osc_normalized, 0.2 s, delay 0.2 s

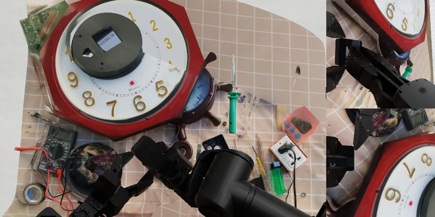R 253 61 36, 28 36 -89, 78 -62 0, 18. L 225 89 22, 60 -45 -67, -59 -80 1, 55. Camera 183 28 1115, 17 1 -98, 5 -100 0

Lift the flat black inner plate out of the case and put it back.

[0.004, 0.005, -0.011, -0.071, 0.059, 0.000, 0.73, -0.001, -0.002, 0.001, 0.000, 0.000, 0.000, 0.19]
